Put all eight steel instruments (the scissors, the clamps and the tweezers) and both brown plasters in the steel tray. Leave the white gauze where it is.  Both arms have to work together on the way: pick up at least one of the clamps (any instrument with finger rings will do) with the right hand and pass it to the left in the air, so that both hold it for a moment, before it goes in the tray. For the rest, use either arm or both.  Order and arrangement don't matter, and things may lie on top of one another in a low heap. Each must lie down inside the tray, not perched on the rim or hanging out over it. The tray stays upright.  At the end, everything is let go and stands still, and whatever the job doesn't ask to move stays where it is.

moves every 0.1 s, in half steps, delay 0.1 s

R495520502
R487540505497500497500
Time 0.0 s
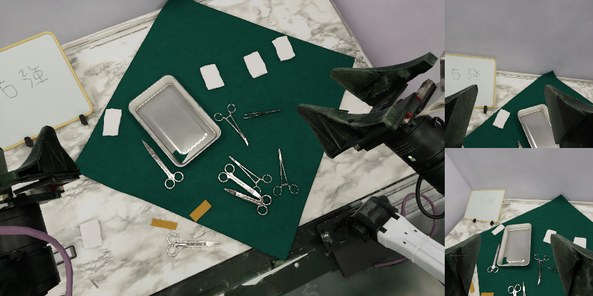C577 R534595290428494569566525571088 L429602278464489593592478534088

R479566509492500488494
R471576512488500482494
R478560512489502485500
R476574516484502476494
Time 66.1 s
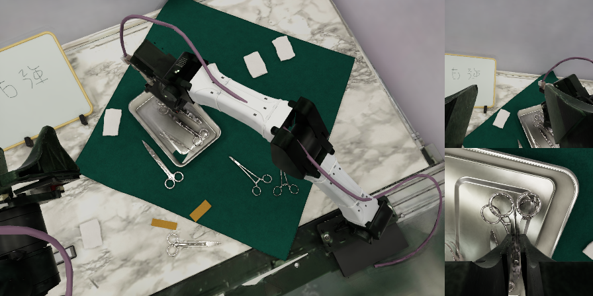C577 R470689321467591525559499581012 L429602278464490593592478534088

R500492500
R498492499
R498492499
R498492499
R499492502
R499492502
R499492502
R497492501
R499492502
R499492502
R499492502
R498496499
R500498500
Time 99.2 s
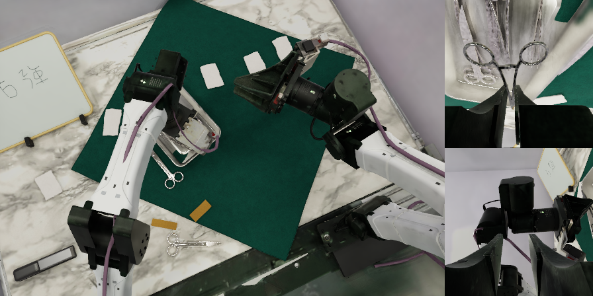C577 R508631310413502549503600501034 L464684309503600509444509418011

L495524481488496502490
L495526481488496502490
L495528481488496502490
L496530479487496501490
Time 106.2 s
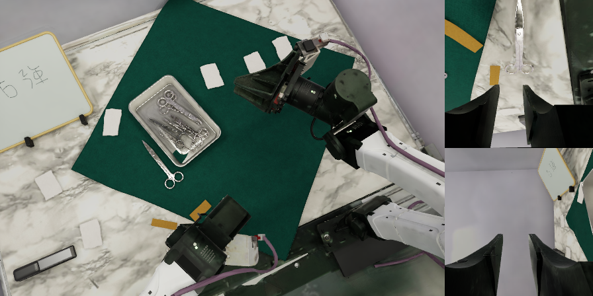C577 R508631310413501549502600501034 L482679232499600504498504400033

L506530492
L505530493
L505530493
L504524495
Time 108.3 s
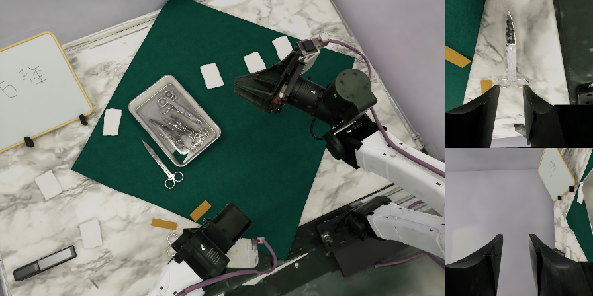C577 R508631310413501549502600501034 L482688229497600502499502400033

L504528506
L507522509506500496500
L507518509506500496500
L503520508
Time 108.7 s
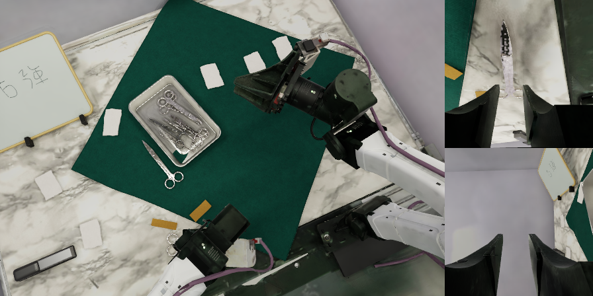C577 R508631310413501549502600501034 L482693229498600502499502400033

L504516506
L502516505
L502516505
L502516505
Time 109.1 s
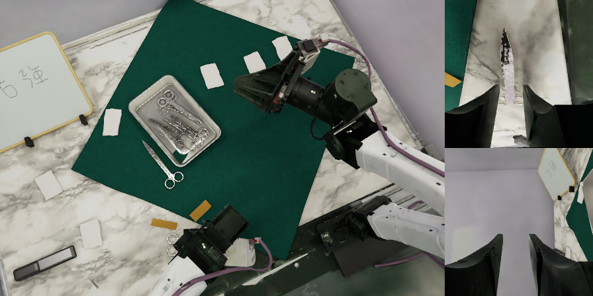C577 R508631310413501549502600501034 L482695229498600503499503400033

L502510505
L502506505
L500502504
L500502504
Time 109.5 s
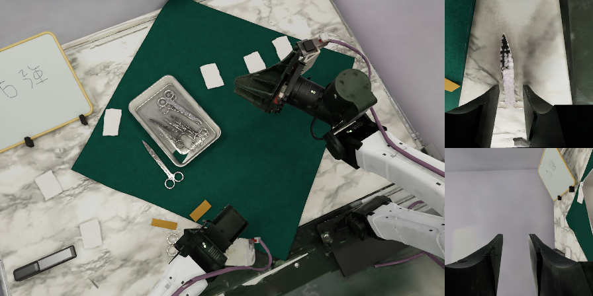C577 R508631310413501549502600501034 L482696229498600503499503400033

L500502504
L500502504
L500502504
L500502504
L500502504502500501467
L500502504502500501467
L501502503500500500479
L501502503500500500489
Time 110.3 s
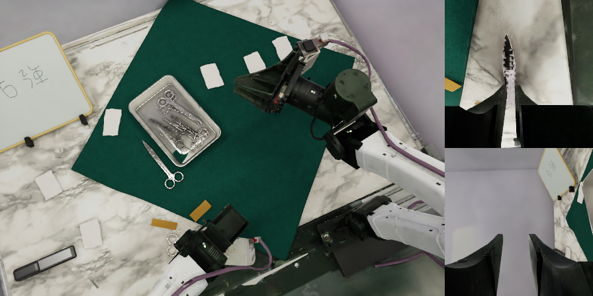C577 R508631310413501549502600501034 L482696230498600504499504400013

L501502503500500500489
L501502503500500500489
L501492503
L501484503
L501464503
L501444503
L501410518502502501490
L501380535503504499490
L494382556507510499490
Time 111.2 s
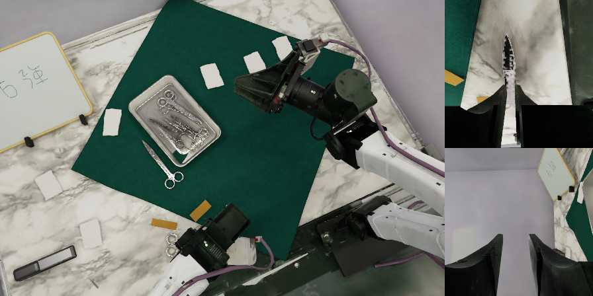C577 R508631310413501549502600501034 L484690231498600503499503400013

L482400570507516499490
L471422575506520502490
L471444553502518505490
L476462562504522506490
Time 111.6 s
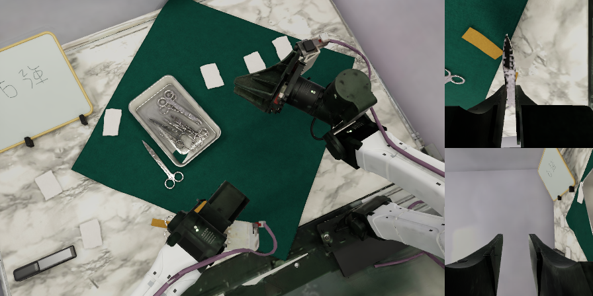C577 R508631310413501549502600501034 L483679244501600508495508400013

L479474567504524506490
L477476586504524506490
L482474575506520502490
L485474578507522503490
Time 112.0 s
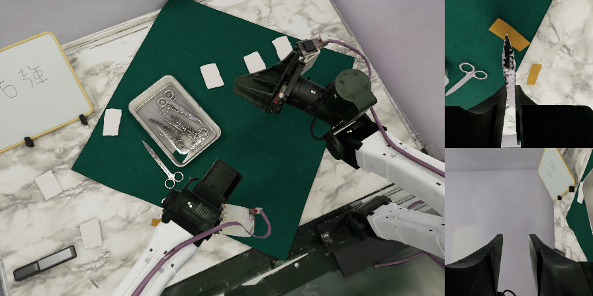C577 R508631310413501549502600501034 L480679254500600509487509401013

L483474577507524503490
L485472593510526502490
L483474577508520501490
L483474577507522503490
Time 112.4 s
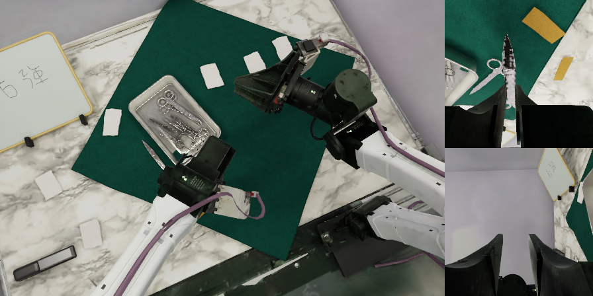C577 R508631310413501549502600501034 L479678266500599511479511403013

L484472580509524504490
L484472595510526502490
L481474577508520501490
L479474576507520503490
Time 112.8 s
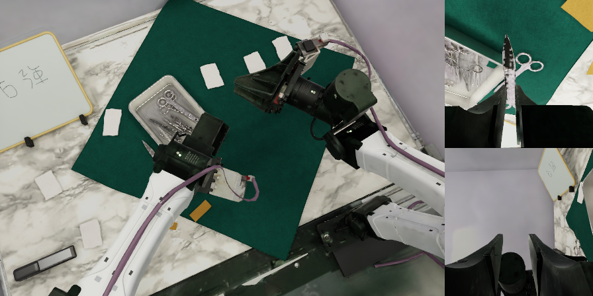C577 R508631310413501549502600501034 L477678278501599514470514406013

L480472578507522503490
L486470592509526504490
L483472573507520503490
L480474570506520502490
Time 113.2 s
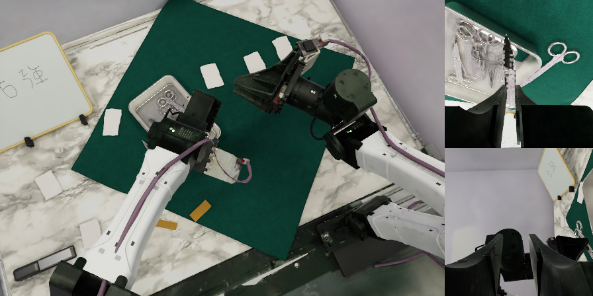C577 R508631310413501549502600501034 L476678291503598518462518409013

L479474571505522504490
L481470587507524503490
L482474570506520502490
L480484563506518502490
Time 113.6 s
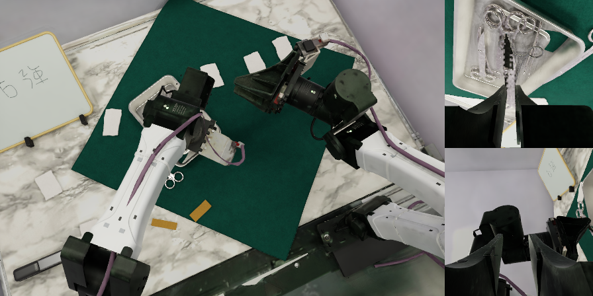C577 R508631310413501549502600501034 L474678304503598522455521413013

L480490563506518502490
L481492577508520501490
L485490563509516499490
L484508539504512500490
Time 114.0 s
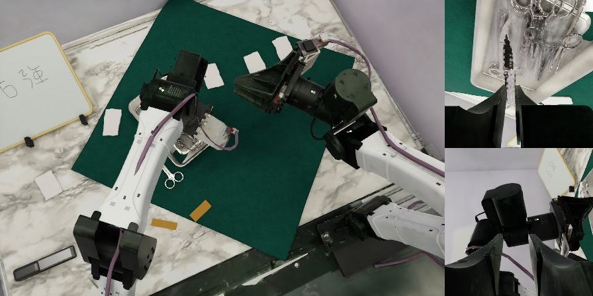C577 R508631310413501549502600501034 L473680315504597525449523417013

L488516519500508500490
L497518518501508498490
L498524521501506498490
L498514521503504497490
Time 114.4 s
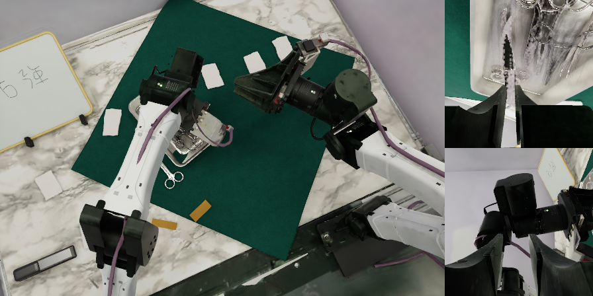C577 R508631310413501549502600501034 L471686316503598521446520418013

L498500521506504496490
L498488521509502495490
L499488519509502495490
L496496514504502495490
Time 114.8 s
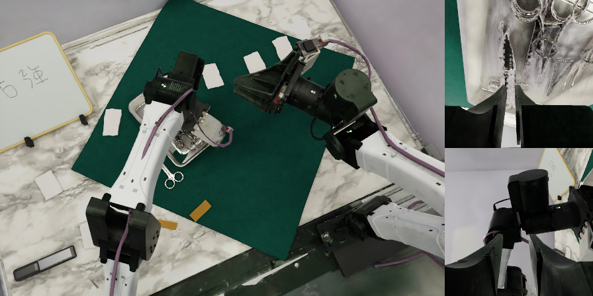C577 R508631310413501549502600501034 L471689318503597522446520418013

L496504509
L496508505
L496508505
L496504505
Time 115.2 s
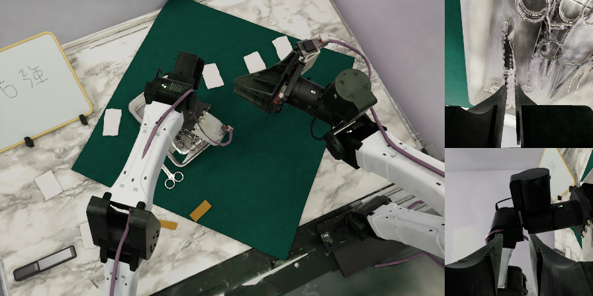C577 R508631310413501549502600501034 L471691318503597522446520418013

L497494507
L496494505
L496494505
L496494505
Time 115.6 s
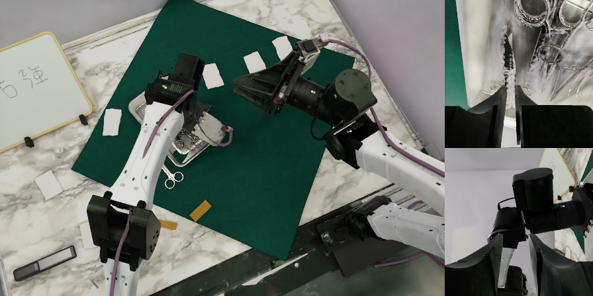C577 R508631310413501549502600501034 L472692318504597523446521419013

L495492502
L497492503
L499492502
L500492500
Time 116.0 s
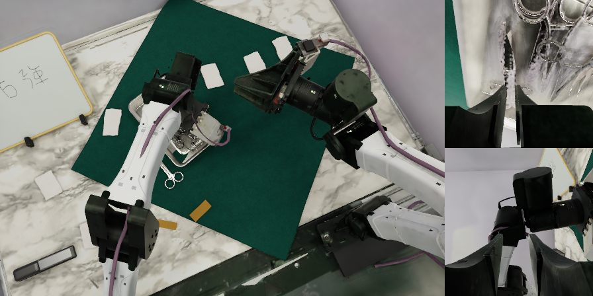C577 R508631310413501549502600501034 L471692319505597522446521419013

L502492501
L502492501
L502492501
L502494501
L502494501
L502494501
L502494501
L502494501
L500494500
L500494500
L502494501
L500494500
L500494500
L500494500
L500494500
L500494500
L500492500500500500514
L500490500500500500513
L500468500500500500512
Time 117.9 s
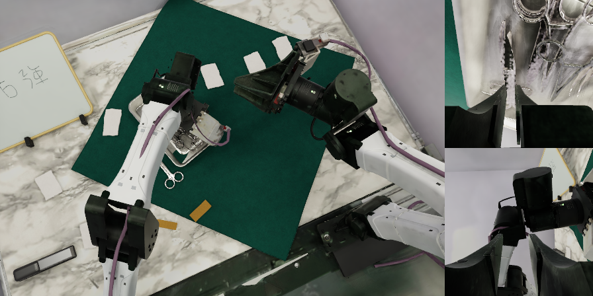C577 R508631310413501549502600501034 L471692319505597522445521419024

L500450500
L498434490503492499500
L492436477500482496500
L488464460494468493500
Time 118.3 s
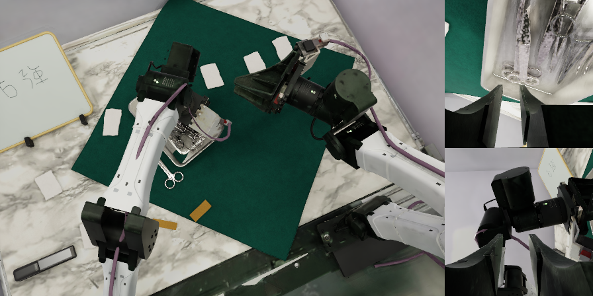C577 R508631310413501549502600501034 L471682320506596527447526419024

L486470460493456491500
L488478462495446487500
L487490464491442485500
L487500464491438485500
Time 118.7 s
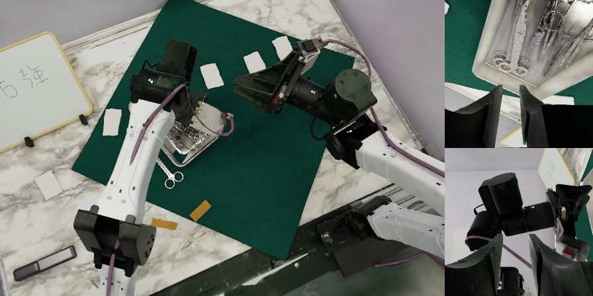C577 R508631310413501549502600501034 L470677316505596527465527410024

L487502464489438485500
L487500469491436485500
L487496469492436484500
L486494470492434484500
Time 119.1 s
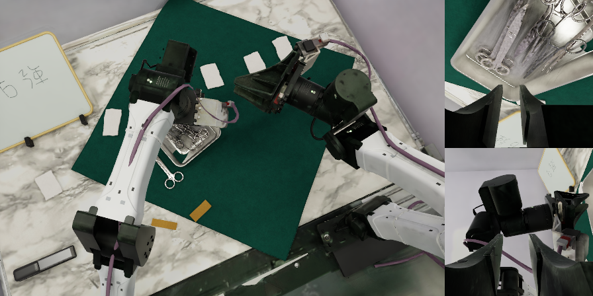C577 R508631310413501549502600501034 L469678311503597524492524403024

L487494473494436484500
L487492475494436484500
L488492476494436484500
L491492475494436484500
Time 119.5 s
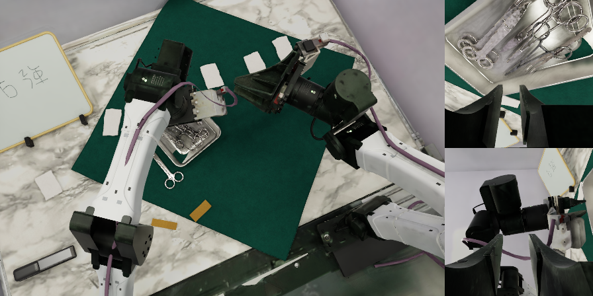C577 R508631310413501549502600501034 L467678308502598521521520404024

L490492476495434485500
L491494475495434485500
L491494475495436485500
L490494472493436486500
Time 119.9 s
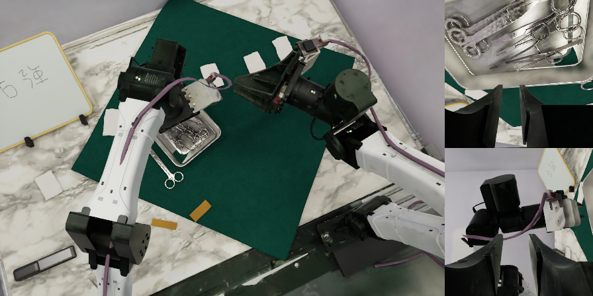C577 R508631310413501549502600501034 L466677305502598520548516414024

L491496475493436486500
L492500473493436486500
L493500471490436487500
L492500468490436487500
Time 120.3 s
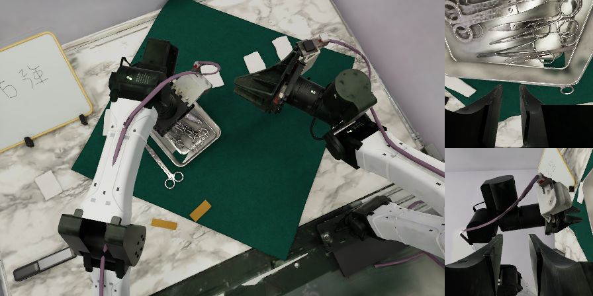C577 R508631310413501549502600501034 L465677301501599517571511430024

L493498475492436488500
L490500472489436489500
L492498473491436490500
L493500471489436489500
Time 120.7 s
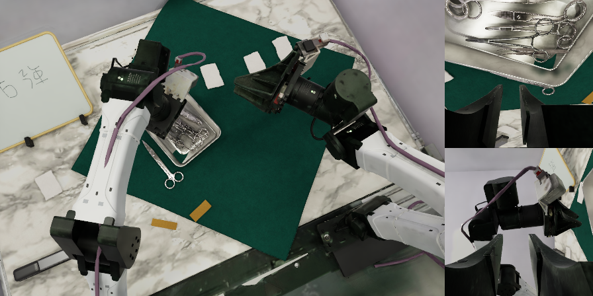C577 R508631310413501549502600501034 L464677299501599514588506453024

L492502468489436489500
L494500474491436490500
L493502475490434492500
L492502482492434492500
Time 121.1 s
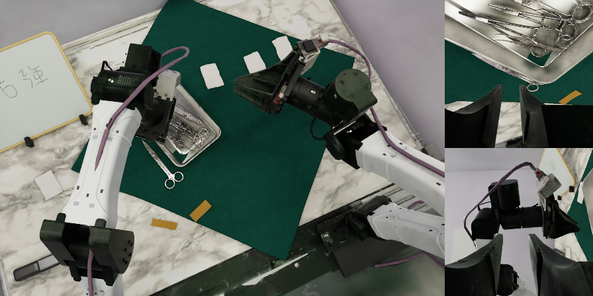C577 R508631310413501549502600501034 L463677294501600509598501479024

L492504482492436492500
L493506480492436492500
L492506482495436491500
L493506486499436493500
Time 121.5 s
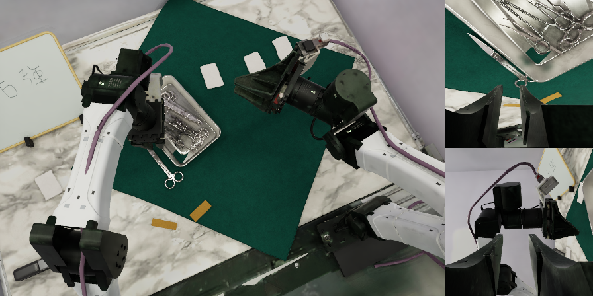C577 R508631310413501549502600501034 L462678290502600503600498508024

L494506489499436493500
L494508493500436494500
L494510493498434495500
L494518489498436495500
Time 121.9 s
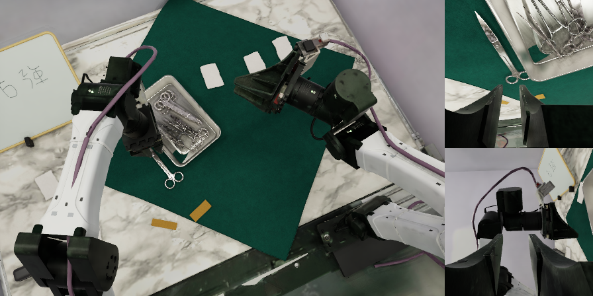C577 R508631310413501549502600501034 L461678287503600501593497535024

L492522488498440495500
L492520492500454496500
L495520502503468499500
L496522509504480500500
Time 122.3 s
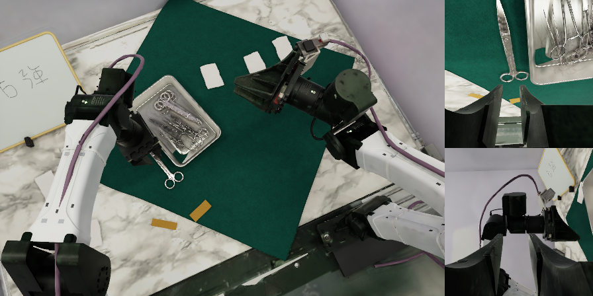C577 R508631310413501549502600501034 L460680285504600499583497556024

L498526506503488499500
L497526501502492501500
L496526500502492501500
L496526500502492501500
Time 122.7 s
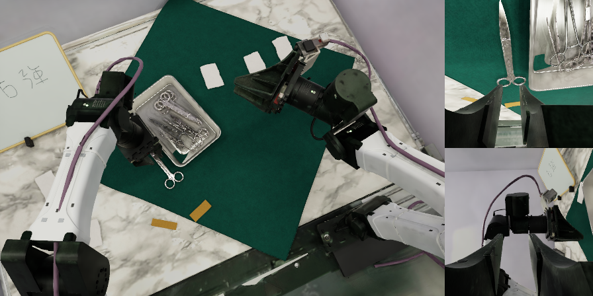C577 R508631310413501549502600501034 L461683285505600500581496559024

L495522502502494501500
L494514504504494500500
L494510504
L496508500
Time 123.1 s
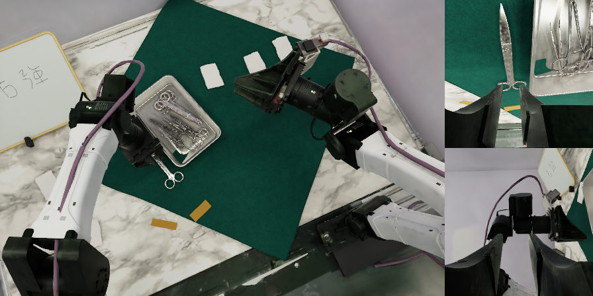C577 R508631310413501549502600501034 L461685285505600500580496559024

L495506502
L495504502
L496506500
L496506500
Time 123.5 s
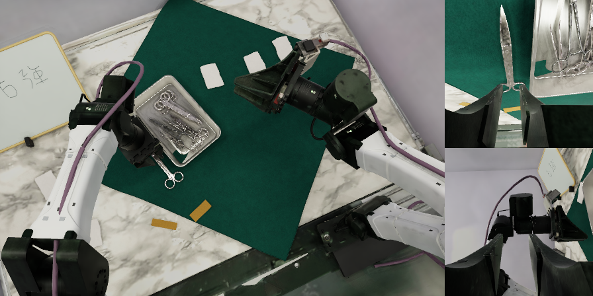C577 R508631310413501549502600501034 L460686285505600501580496560024

L496504500
hold
hold
hold
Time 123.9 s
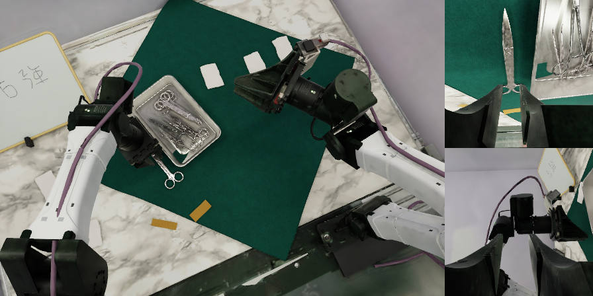C577 R508631310413501549502600501034 L460686285505600502579495561024

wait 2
L503516493
L506528490
L507536488
L509532495
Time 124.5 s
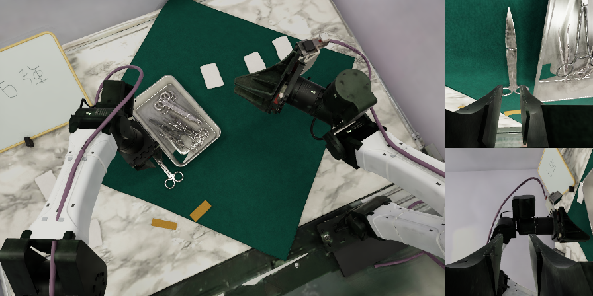C577 R508631310413501549502600501034 L460689283505600500579496562024

L509526504
L510520508
L510520508
L508520506
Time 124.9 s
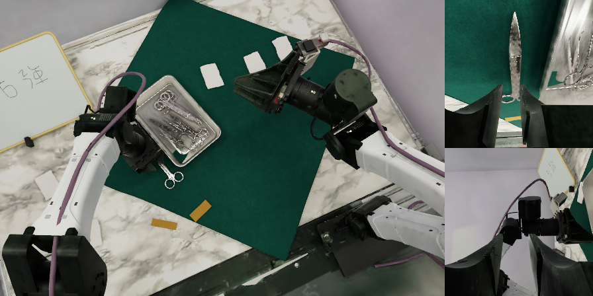C577 R508631310413501549502600501034 L460692283505600502578495562024

L507522503
L507524503
L508526501
L509524499
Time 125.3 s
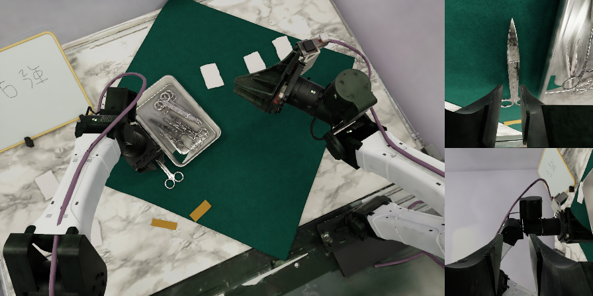C577 R508631310413501549502600501034 L460693284505600503578494562024

L507522499
L505520498
L506518496
L506518496495502502500
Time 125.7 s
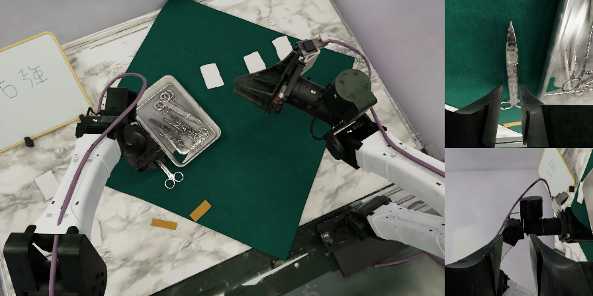C577 R508631310413501549502600501034 L460694284505600504578494562024

L509518495495502502500
L506518496495502502500
L506518496495502502500
L504518495
L501514498
L498506499
L500504500
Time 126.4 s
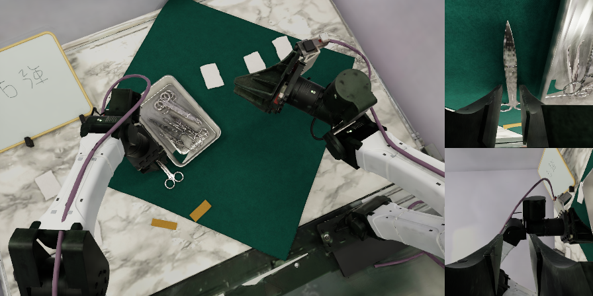C577 R508631310413501549502600501034 L461695283505600502579495562024

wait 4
L497504501498500499476
L498504499498500499476
L499502502500500500484
L499502502500500500488
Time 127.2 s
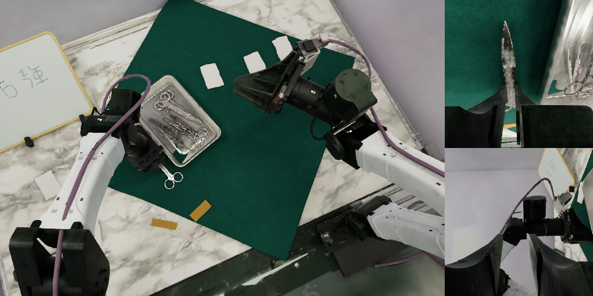C577 R508631310413501549502600501034 L461696283505600501579495562013

L499502502500500500488
L499502502500500500488
L503494499
L504488495
L511484489
L516480483
L518474477
L520468474
L514448476
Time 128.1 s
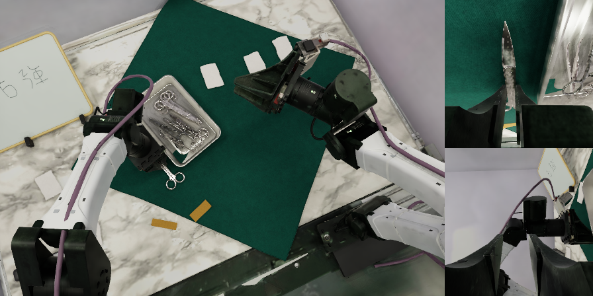C577 R508631310413501549502600501034 L463696282505600501579496562013

L507430479
L500396496503496499490
L496364514507494499490
L496362552514484497490
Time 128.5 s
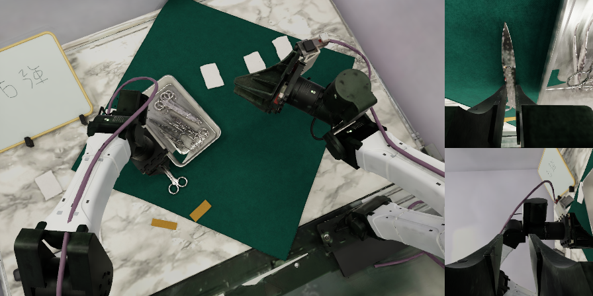C577 R508631310413501549502600501034 L464691281504600497578498562013

L495386569517476496490
L493420569510468496490
L493462538499474497490
L488486540497472497490
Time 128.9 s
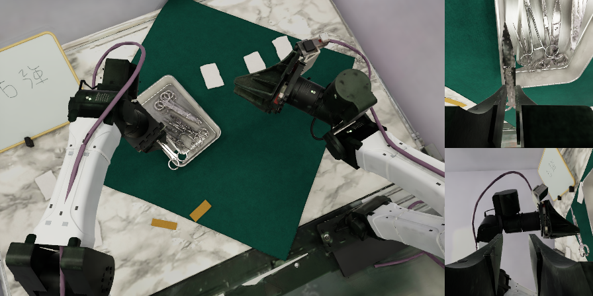C577 R508631310413501549502600501034 L466677296506599510572489568013

L484490548499470497490
L481482572506466496490
L480476563508472497490
L480494542505476498490
